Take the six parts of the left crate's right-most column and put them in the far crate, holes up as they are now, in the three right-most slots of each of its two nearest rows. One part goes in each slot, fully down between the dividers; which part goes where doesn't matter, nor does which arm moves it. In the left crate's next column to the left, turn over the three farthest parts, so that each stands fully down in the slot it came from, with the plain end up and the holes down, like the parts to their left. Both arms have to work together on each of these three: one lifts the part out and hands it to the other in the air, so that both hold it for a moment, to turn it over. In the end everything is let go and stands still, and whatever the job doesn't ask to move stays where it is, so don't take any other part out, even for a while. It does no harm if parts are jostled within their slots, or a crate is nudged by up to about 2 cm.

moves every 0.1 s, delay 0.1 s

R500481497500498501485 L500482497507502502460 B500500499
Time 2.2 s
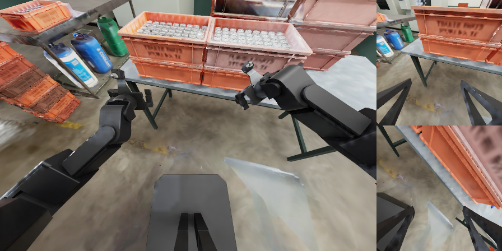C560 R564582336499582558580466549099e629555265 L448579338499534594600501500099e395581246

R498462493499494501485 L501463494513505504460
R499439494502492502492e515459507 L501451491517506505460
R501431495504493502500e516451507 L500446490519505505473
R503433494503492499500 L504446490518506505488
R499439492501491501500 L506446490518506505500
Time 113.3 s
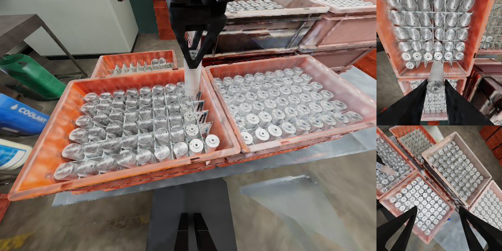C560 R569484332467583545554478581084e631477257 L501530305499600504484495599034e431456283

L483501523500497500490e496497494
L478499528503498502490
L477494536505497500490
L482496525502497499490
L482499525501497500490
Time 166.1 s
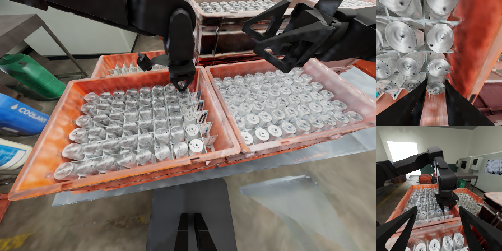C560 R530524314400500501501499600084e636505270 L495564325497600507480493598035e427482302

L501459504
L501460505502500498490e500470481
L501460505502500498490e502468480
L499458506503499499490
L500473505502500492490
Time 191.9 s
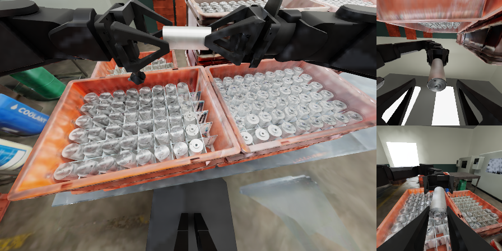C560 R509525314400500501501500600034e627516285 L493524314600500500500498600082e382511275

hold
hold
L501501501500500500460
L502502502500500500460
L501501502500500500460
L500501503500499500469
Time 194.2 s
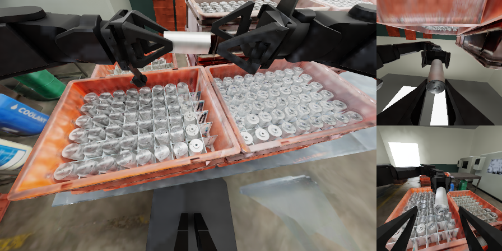C560 R515524312400500499499500600083e630515281 L494527314600501501499500600034e382511276

R530501507 L504502500500498515490
R517501508 L505498498501498518490
R507501508 L506498495502499519490
R501501506 L508500494501499518490
R501501504 L508500494501500518490
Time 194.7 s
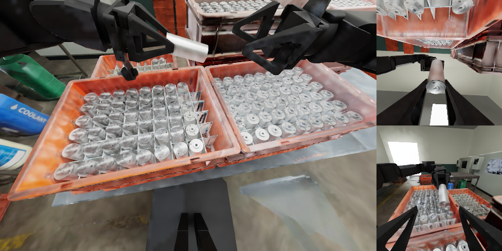C560 R524524312400500500500500600083e636514273 L494529316596529507493501600034e383504275

R501501504 L508501494501500519490
R501501505 L508501496501499519490
R500501504 L507501495501499519490
R500500502 L507501495500499518490
L507501496501499518490
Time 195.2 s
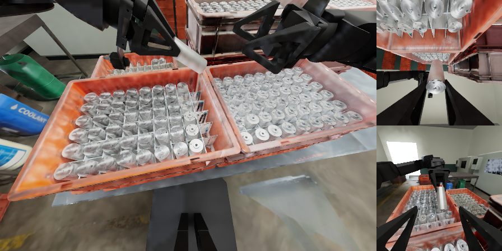C560 R524524313400500501501500600083e636514273 L496531316580559510488500599034e389493278

L507502496501499519490
L506502496500499520490
L506502497501499520490
L505502498501499519490
L504502499501498519490
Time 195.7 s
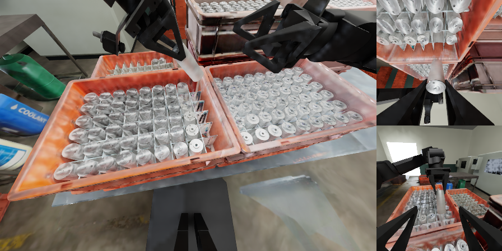C560 R524524313400500501501500600083e636514273 L498533315556582511485497599034e399481283

L503503500501498519490
L504503500501498519490
L503502503501497519490
L502501504501497520490
L501501504501496520490
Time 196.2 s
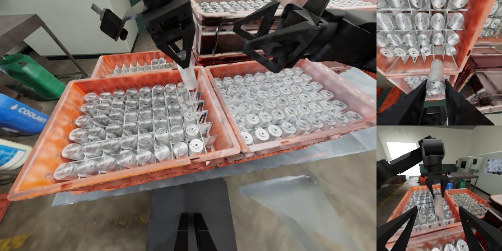C560 R524524313400500501501500600083e636514273 L499536313524596511484493598034e415469287

L502502504501496519490
L501502504501497519490
L500502504501497519490e547474495
L501503504502497512490e535478493
L499502506503498506490
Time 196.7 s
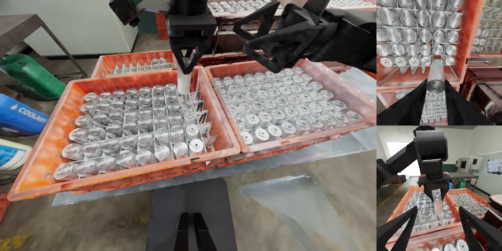C560 R524524313400500501501500600083e636514273 L500540313492599510483489598034e432461289

L499505504
L498506504501498501490
L498508503
L497510502500499502490
L497508500
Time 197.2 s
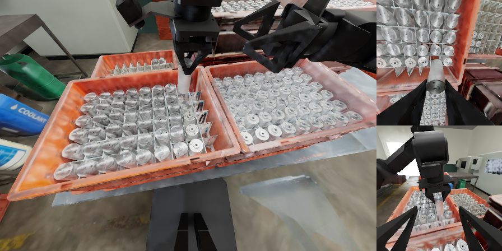C560 R524524313400500501501500600083e636514273 L500541314489599512481486597034e437458288

L499506500
L500504500
L499504500
L499503500
L499503500
L499503500
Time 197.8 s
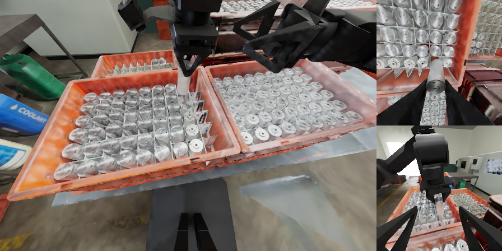C560 R524524313400500501501500600083e636514273 L500542314489599512481486597034e437459289

L499502500
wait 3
L501502500
L502504500
L502506500
L501507500
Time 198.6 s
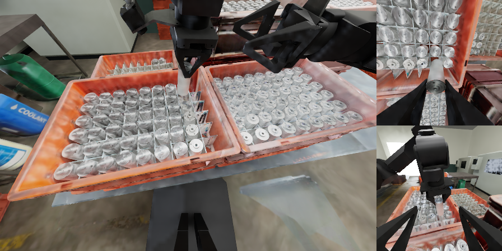C560 R524524313400500501501500600083e636514273 L500543314488599511481486597034e438459290

L500507500
L500507499
L500508498
L500507498
L500507498
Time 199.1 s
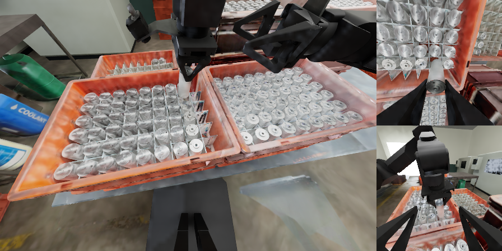C560 R524524313400500501501500600083e636514273 L500546315488599512480486597034e439460291

L500508499
L499508498
L500506497
L502504496
L504504496e501506505
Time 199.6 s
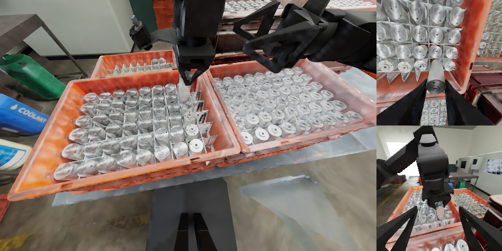C560 R524524313400500501501500600083e636514273 L500549315488599512480486597034e440462293

L504504495e501507506
L505504494
L505502495
L503503497499502499490
L501504498498502498490
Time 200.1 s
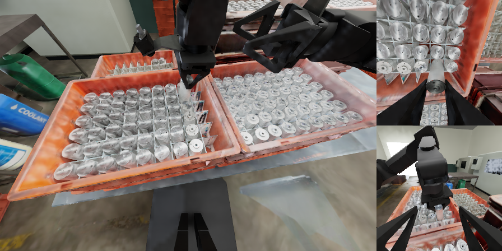C560 R524524313400500501501500600083e636514273 L500552314487598511480486597034e441463294

L499505500498501497490
L498504502498500497490
L496505502497499497490
L496504501497499497490e487511505
L497505501497500497490e487513506
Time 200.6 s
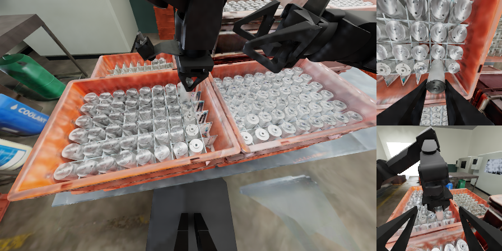C560 R524524313400500501501500600083e636514273 L500554314490599509481489598034e439466296

L498505501497500496490
L500502500498499496490
L499503500498499496490
L499504501497500496490
L499504501497500496490
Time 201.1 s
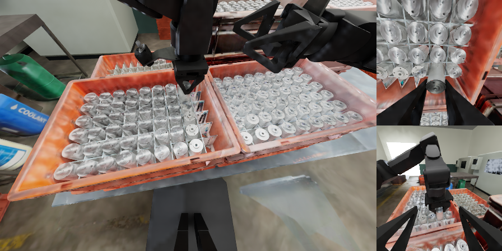C560 R524524313400500501501500600083e636514273 L499557315493600505481493598034e436470298

L499505501497499497490
L499505501498499497490e489514505
L499505500498500497490e489514505
L501505499498500497490
L501503500
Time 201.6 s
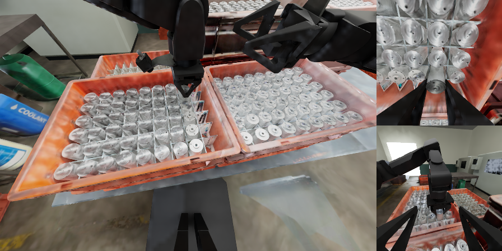C560 R524524313400500501501500600083e636514273 L499561315497600502480498598034e433475300

L501503500
L501504500
L500505501
L500506500e496510504
L500505501e495511504
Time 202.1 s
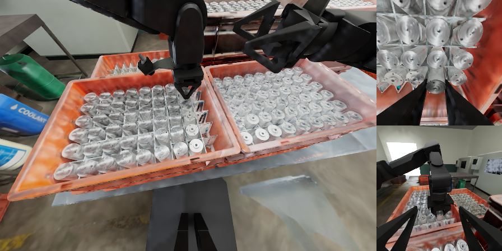C560 R524524313400500501501500600083e636514273 L499563315497600502481498598034e432477301

L501506499
L501502501
L501502502
L500504502
L500504501
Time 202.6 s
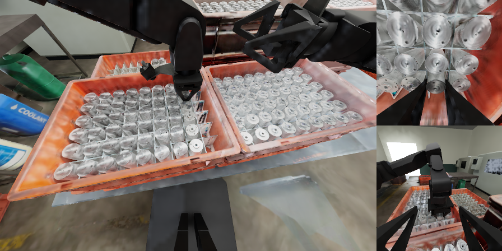C560 R524524313400500501501500600083e636514273 L499566315497600501481498598034e432480303

hold
hold
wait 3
L499501501500499500514
L499500500500499500505
L500499500
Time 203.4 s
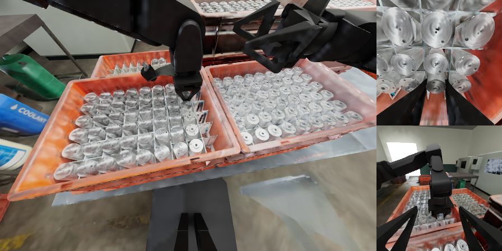C560 R524524313400500501501500600083e636514273 L499567316498600502481498598038e432481303

L500497500
L508494501
L515492503e509500503
L521490499500501499500e514499503
L525492496
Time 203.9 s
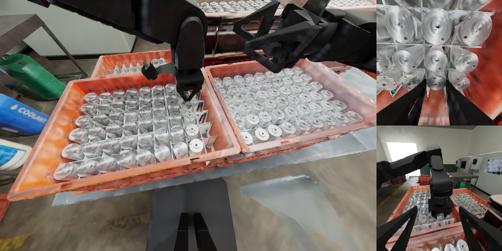C560 R524524313400500501501500600083e636514273 L501565316498600502480498598039e433481304

L518495487499501499500
L512497481
L508498476
L508498471499503499500
L505499480500503499500
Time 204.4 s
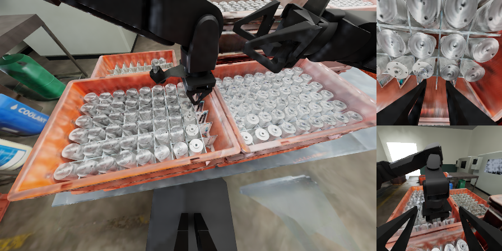C560 R524524313400500501501500600083e636514273 L506565310499600500477500597039e437480305

L500501491
L498501497
L497502498
L495501497
L492502496
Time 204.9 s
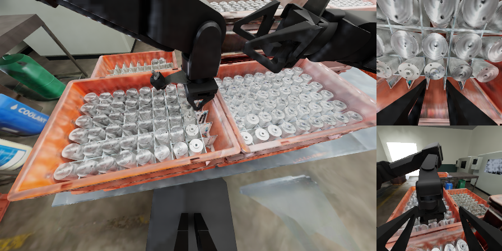C560 R524524313400500501501500600083e636514273 L507565307501600500480500598039e437480305

L487502497
L486501496
L489500497
L491500497
L491500498
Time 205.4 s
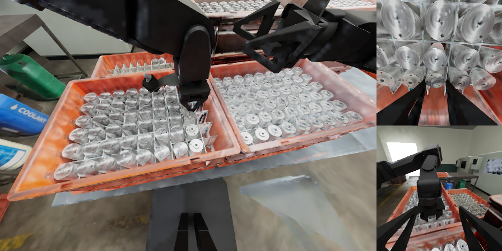C560 R524524313400500501501500600083e636514273 L503566306501600500480500598039e433481304

L490500497
L492499498
L493499498
L493498499
L495498499
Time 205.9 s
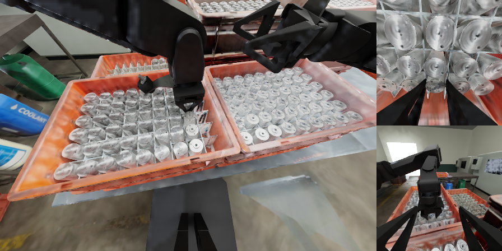C560 R524524313400500501501500600083e636514273 L500567305501600499480501598039e430481303

L497498500
L498498500
L498498500
L498498500
L499497500
hold
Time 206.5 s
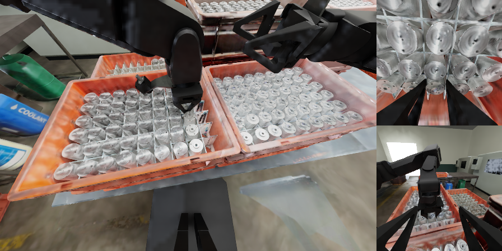C560 R524524313400500501501500600083e636514273 L499566305500600500480500598039e430481303

hold
hold
hold
L500500500500501500479
L501500500500501500479
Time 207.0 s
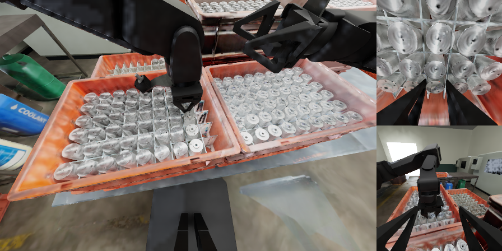C560 R524524313400500501501500600083e636514273 L499566305500600500480500598036e430480302

L501500500500500500484
L501500500500500500484
L500493500500500500484
L500487501
L501473501
L501463502
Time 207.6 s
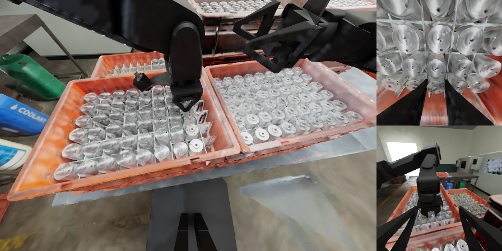C560 R524524313400500501501500600083e636514273 L499564304500600500481500598034e430478301

L501461503
L502462503
L502460503e494475478
L502459503501500497490e495472476
L503470503503500489490
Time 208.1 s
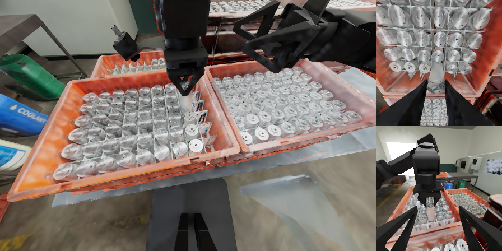C560 R524524313400500501501500600083e636514273 L499546304499600499482501598034e425469294

L502483506503499482490
L500487503501501479490
L501490499501503479490
L501493498500502479490
L500491499500502479490
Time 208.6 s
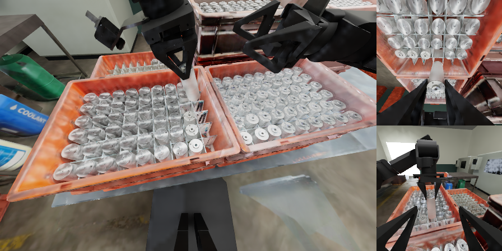C560 R524524313400500501501500600083e636514273 L499537305528596503484501599034e412470286

L500490501501502479490
L500491502501502479490
L499491503501502480490
L498491503500501480490
L498491504501501479490
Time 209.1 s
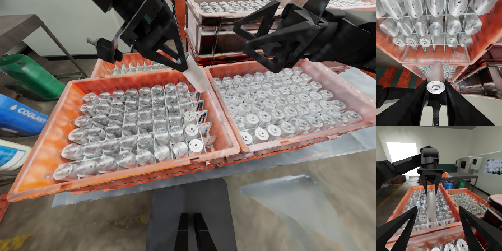C560 R524524313400500501501500600083e636514273 L499533306560580504489503599034e397482281

L496492506501501479490
L495493506500501479490
L495492508501501479490
L494492510501500479490
L494492514500499479490
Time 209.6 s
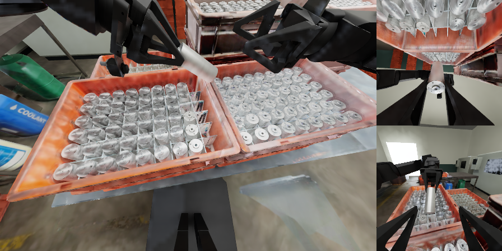C560 R524524313400500501501500600083e636514273 L498529306584554502496503600034e387494277

L493493514500499480490
L492494515501499480490
R489501500 L491494515501500479490
R478501500 L491495515500500480490
R481501496 L493497514499498488490
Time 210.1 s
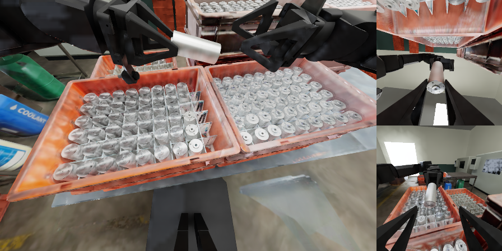C560 R523524315400500503503500600083e635514274 L496526309598521499501501600034e383505275

R482501492501497500500 L494497512500498490490
R484501495 L494494509501499488490
R481501493 L494497510500499489490
R485501492500497500500 L494498510500498491490
R489501494 L496497509500498494490
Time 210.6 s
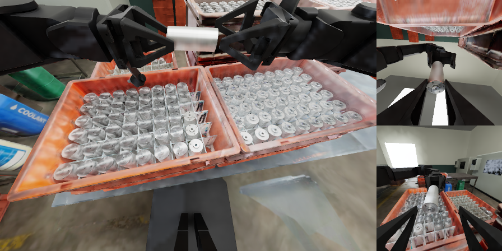C560 R514524315400499502502500600083e630515281 L495525312600504498502500600034e382511275

R490502495 L497499506
R490502494 L497498505
R490502493 L497498505
R491502494 L497498505
R491502493 L497498505
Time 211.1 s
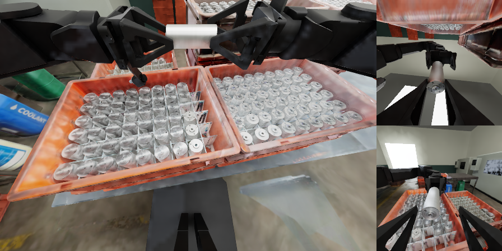C560 R510523315400499502502500600083e628515284 L494525312600501498502500600034e382512275

R494502494 L498499504
R497502494 L499500502
R499502495
R499503495
R499503495
R499502496
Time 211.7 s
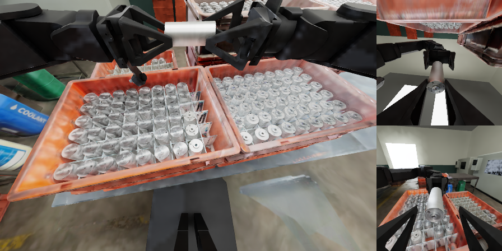C560 R508524315400499501501500600083e627516285 L494525313600500499501500600034e382512275

R499501498
hold
hold
hold
R502499498500500500467
R505497497500500500467
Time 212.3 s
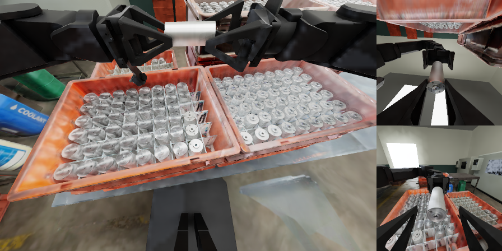C560 R508524314400499501501500600077e627516285 L494525313600500499501500600034e382512275

R505497498500500500479
R505498502
R505498503
R505498504
R505498504500502500469
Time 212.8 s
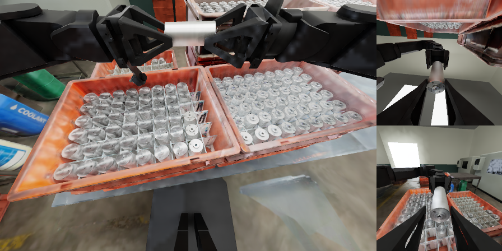C560 R508524313400500499499500600049e627516285 L494525313600500499501500600034e382513275

R505498504500502500469
R505498503500502500481
R505498502500501500485
R505498502500501500485
R505498503500501500485
R505498503
R505498503
R505498503
R505498503
R505498503 L500500501500500501540
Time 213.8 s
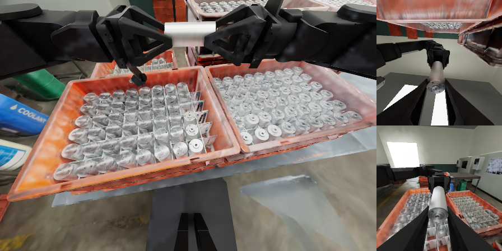C560 R508524313400500500500500600034e627515285 L494525313600500499501500600034e382513275

R505498503 L500500501500500501540
R504497504 L489500501500499501540
R501496503 L480501500500500500522
R500497501 L468501502500499500509
R500497501 L464501504
